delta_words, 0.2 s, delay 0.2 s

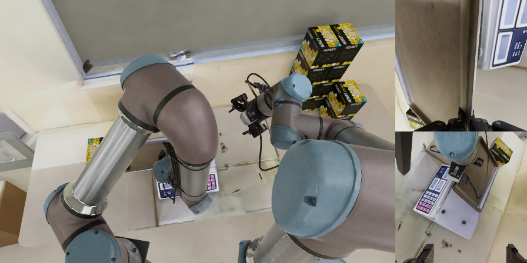R 145 810 533, -38 90 23, -53 -42 74, 88. L -176 1091 479, -59 79 19, 15 34 -93, 5. Camera 1322, 0 85 52, 100 0 0

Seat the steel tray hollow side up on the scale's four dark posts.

R close 1 L right 28 down 19 away 2 tipaway 6 tipleft 1 close 5
